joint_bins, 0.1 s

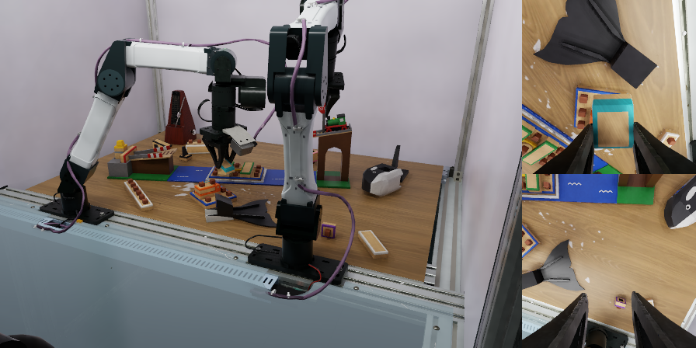R joints 7 78 93 -88 -5 -13, 255 -257 263, 27 12 -95, 35 -94 -2, 35. L joints -66 119 114 -87 -2 44, 164 -46 136, 0 4 -100, -94 33 1, 30. Camera -722 -550 503, 85 38 -37, 41 -91 0

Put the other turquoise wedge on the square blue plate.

128 128 128 128 128 128 99 128 129 119 135 123 133 53
